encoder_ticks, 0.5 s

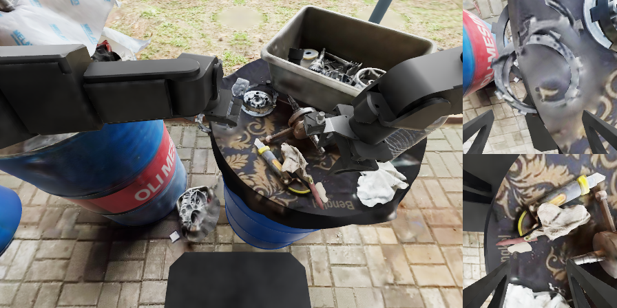R joints -84 53 105 -119 -69 24 59, 415 -163 98, -1 24 -97, 100 6 0, 63. L joints 67 -24 -90 102 78 66 -68, 553 76 42, 18 -4 -98, -21 -98 0, 100. Torso joints 63. Base. Camera 219 25 448, 50 0 -87, 0 -100 0
1098,2656,3241,692,1259,2324,2721,63,2808,1772,1024,3210,2936,2800,1280,100,63,0,0,2048

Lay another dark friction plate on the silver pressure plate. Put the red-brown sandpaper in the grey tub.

1123,2660,3261,671,1326,2347,2707,64,2808,1772,1024,3210,2936,2800,1280,100,63,0,0,2048
